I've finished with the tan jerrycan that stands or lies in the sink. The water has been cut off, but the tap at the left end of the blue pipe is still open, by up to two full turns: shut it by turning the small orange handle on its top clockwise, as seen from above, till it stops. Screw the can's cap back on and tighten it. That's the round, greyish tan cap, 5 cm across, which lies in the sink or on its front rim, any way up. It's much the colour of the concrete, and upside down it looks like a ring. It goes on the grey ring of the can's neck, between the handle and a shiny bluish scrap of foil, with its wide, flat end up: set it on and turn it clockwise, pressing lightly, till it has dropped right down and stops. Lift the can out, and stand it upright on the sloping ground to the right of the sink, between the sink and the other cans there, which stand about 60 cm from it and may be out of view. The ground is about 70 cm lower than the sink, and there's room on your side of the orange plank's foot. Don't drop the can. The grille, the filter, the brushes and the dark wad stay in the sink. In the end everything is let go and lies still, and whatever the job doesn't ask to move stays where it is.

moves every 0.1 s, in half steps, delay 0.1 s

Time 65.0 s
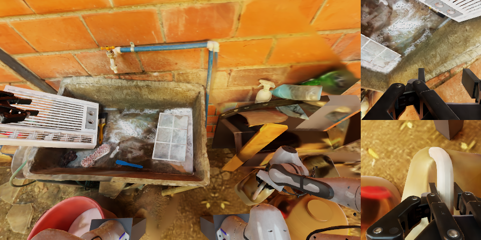C563 R643773271493589455430528566025e652617233 L369634329538581544433491574056e406575197

R409722506502488504490
R407716504501488506490
R411700507501490506490
R414684513503490508490e493686529
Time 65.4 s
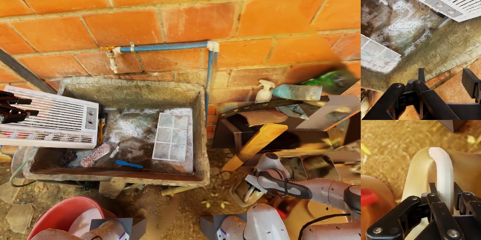C563 R641802269496588453430531564025e659644239 L369634329538581544433491574056e406575197

R418666517505490509490e484670518
R420654518505490511490
R418638513505490511490
R418626513503490510490
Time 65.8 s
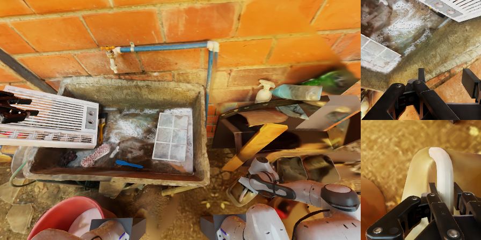C563 R640825269497589454431532565025e658665241 L369634329538581544433491574056e406575197

R418602515503488510490
R417584519503486512490
R419570520505484513490
R420560518505482513490
